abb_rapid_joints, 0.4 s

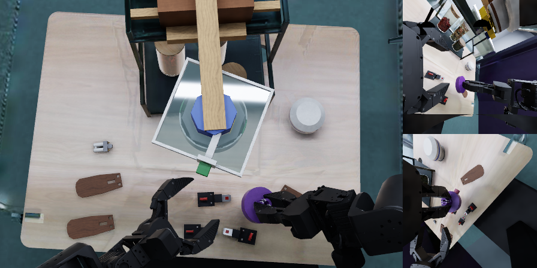R joints -9 -53 40 -127 94 -61 33, 241 -80 116, 16 46 -87, -62 74 27, 24. L joints 31 50 -32 -125 -4 6 5, 248 47 134, 64 -62 -46, -77 -56 -32, 101. Camera 167 53 1206, 20 1 -98, 6 -100 0
T_ROB_R: MoveAbsJ [-9.4,-52.6,40.0,-126.6,93.6,-61.4,33.1], vmax, fine, tool0;
T_ROB_R: g_MoveTo 23.8;
T_ROB_L: MoveAbsJ [31.3,50.4,-32.3,-124.5,-4.3,6.4,4.5], vmax, fine, tool0;
T_ROB_L: g_MoveTo 100.6;

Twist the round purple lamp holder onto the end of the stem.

T_ROB_R: MoveAbsJ [-9.4,-46.0,39.2,-123.2,88.1,-57.1,38.2], vmax, fine, tool0;
T_ROB_R: g_MoveTo 8.0;
T_ROB_L: g_MoveTo 100.5;
